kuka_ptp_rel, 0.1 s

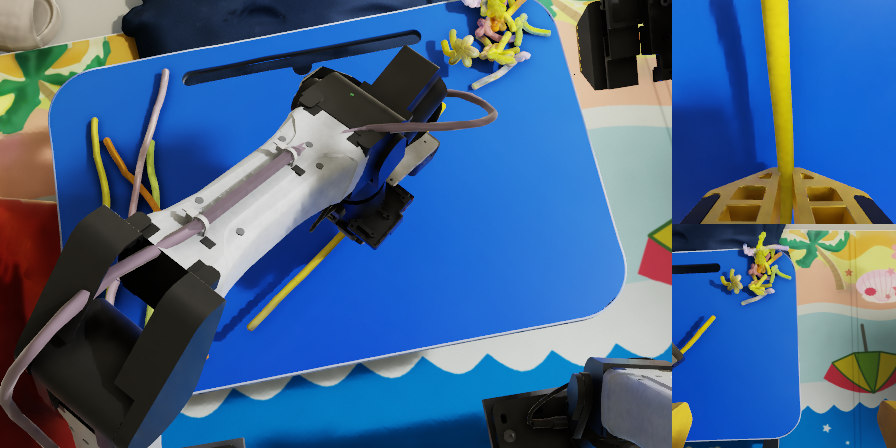R joints -12 76 97 -84 -5 -11, 269 -271 303, 47 -1 -89, 0 -100 1, 94. L joints -47 111 78 -57 1 2, 243 -27 42, 0 -1 -100, -75 -66 0, 4. Camera 5 2 847, 28 -1 -96, -15 -99 -4

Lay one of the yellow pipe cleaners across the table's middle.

L: PTP_REL {A1 0.11, A2 0.05, A3 -0.52, A4 0.66, A5 -0.05, A6 0.02}
L: GRIP(0.0)
